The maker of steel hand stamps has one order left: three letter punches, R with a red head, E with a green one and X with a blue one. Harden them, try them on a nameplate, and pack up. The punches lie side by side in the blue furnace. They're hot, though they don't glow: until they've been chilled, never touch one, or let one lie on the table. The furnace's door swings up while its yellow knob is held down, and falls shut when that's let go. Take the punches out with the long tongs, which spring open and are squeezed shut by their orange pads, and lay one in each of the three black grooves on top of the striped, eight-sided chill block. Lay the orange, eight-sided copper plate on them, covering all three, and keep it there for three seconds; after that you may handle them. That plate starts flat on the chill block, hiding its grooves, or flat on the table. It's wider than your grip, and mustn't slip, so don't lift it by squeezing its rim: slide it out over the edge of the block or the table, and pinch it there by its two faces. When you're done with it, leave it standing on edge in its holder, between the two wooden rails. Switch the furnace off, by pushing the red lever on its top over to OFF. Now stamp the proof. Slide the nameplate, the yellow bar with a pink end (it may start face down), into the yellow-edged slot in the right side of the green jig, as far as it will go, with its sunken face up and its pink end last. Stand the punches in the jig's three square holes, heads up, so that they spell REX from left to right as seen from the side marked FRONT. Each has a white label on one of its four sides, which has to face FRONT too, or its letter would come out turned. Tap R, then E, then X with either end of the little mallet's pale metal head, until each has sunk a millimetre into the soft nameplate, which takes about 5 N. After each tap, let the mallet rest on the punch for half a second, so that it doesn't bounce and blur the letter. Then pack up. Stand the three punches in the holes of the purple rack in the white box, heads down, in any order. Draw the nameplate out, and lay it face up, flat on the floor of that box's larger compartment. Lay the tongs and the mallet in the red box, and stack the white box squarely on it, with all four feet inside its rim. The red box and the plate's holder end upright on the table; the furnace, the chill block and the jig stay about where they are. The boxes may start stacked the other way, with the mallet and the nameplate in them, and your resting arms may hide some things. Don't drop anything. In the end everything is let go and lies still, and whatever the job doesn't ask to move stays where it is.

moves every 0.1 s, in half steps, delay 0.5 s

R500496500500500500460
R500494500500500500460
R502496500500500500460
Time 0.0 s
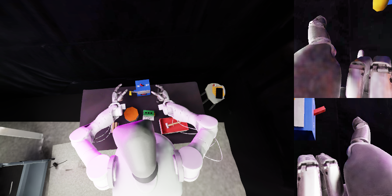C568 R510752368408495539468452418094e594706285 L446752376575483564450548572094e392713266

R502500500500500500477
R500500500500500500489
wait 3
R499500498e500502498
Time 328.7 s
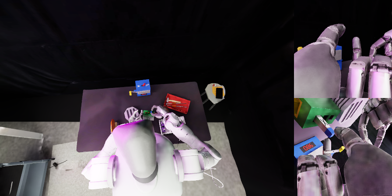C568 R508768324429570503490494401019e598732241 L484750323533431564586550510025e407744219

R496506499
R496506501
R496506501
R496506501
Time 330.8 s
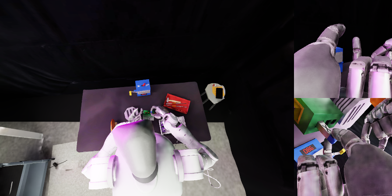C568 R506771324429570503491495401010e595735240 L483746328533431565586550509025e406744222

hold
hold
L456504514504492507500e485492494
L359508539516476526500e457474482
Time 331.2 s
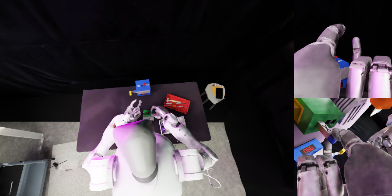C568 R506771324429570503491495401010e595735240 L482733338533431564586550510025e405744231

L293500548525468543500e440458475
L332490532522474536500e451462480
L428492510510490517500e480482491
L487500501
hold
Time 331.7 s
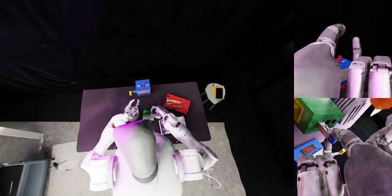C568 R506771324429570503491495401010e595735240 L473734341533430564583554516025e403742231

hold
hold
L477516503502498511500e490492500
L420550508509496533500e469472501
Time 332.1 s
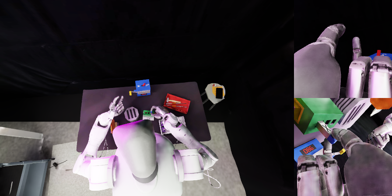C568 R506771324429570503491495401010e595735240 L447733347538430560568566534025e395736227

L378570504513496550500e456456502
L396556498508498543500e463462499
L453522497502500519500e484482500
L490504500
hold
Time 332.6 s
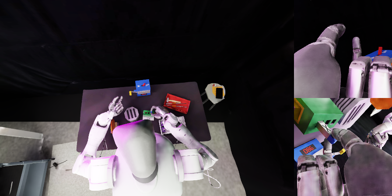C568 R506771324429570503491495401010e595735240 L442737347542432560562570535025e393735227

hold
hold
hold
R500464500
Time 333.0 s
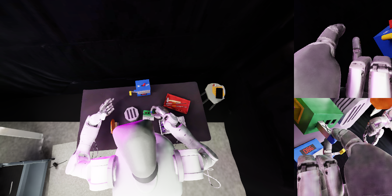C568 R506771324429570503491495401010e595735240 L425746348556440557545580539025e387729228

R500428500
R500452500
R502490500
hold
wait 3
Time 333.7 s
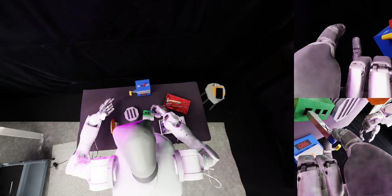C568 R506763324428570503491495401010e596734240 L425746348556441557545580539025e387729228

R494498499497498503493e499500504
R479492495495492513493e497500512
R460482488493482523493e495502519
R446470485488476532493e493502529
R440456484486474540493e492500535
R442440484487474546493e493498539
R451430488488474549493e492496541
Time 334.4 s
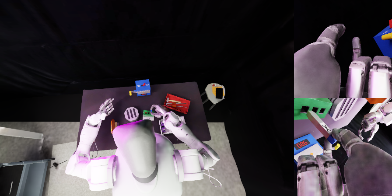C568 R505762323427568501493493400010e596733242 L425746348556441557545580539025e387729228

R462424495490478549493e491496539
R473424500491482547493e491494537
R486430505493486539493e493494531
R494444507495490530493e494494523
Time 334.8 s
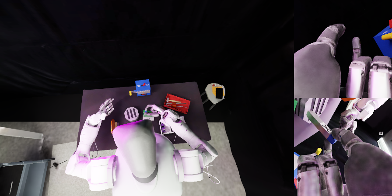C568 R494754320413546481513485402010e595733248 L425746348556441557545580539025e387729228

R497468505496494518493e496496516
R500488502499498506493e499498506
hold
hold
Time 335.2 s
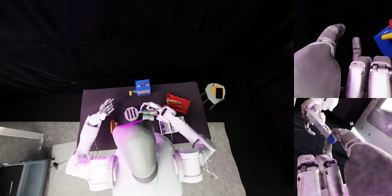C568 R487739319407511465533486407010e593732255 L425746348556441557545580539025e387729228

hold
hold
L500466500
L500434500
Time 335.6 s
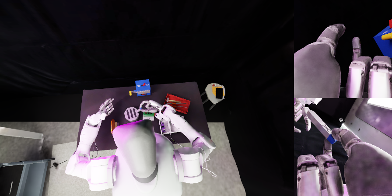C568 R487733320408500462538488408010e593732258 L425746348556441557545580539025e387729228

L500424500
L500426500e463446499
L500458500e471458501
L498490500
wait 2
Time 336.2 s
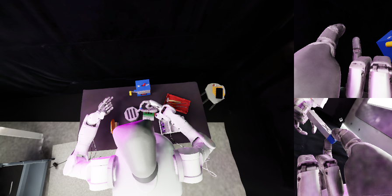C568 R487733320408500462538488408010e593732258 L425737348556440557545580539025e385726227

hold
L520512486499502498500e504506493
L569536453496510493500e513520472
L618554411491518487500e525534448
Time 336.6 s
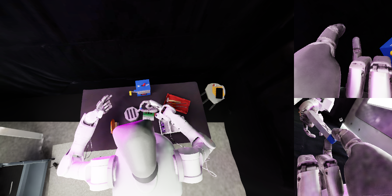C568 R487733320408500462538488408010e593732258 L425729348556440557545580539025e381720226

L640548379488520481500e532536427
L629528372489516479500e534528418
L598506392490510481500e530516425
L557496431495506486500e520506449
L521498474e509502480
L503500497
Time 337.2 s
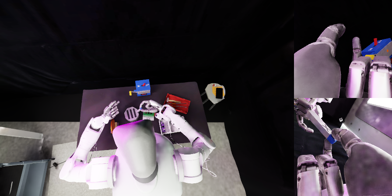C568 R487733320408500462538488408010e593732258 L443737334557439554554578531025e384724219

hold
hold
hold
L510518502497500495500e516518500
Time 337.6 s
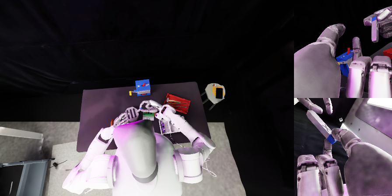C568 R487733320408500462538488408010e593732258 L461738315554435554565573523025e390728207

L540554512493504486500e555558509
L581572515493510478500e587582523
L584552510494512480500e576566526
L544518504498506489500e536528513
L510502500
hold
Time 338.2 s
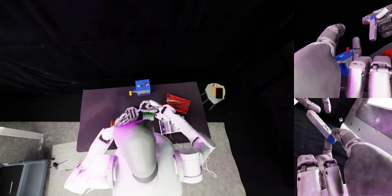C568 R487733320408500462538488408010e593732258 L463742315552435555567571521025e393731207

hold
hold
L507492504503494503506
L513484505509488504506
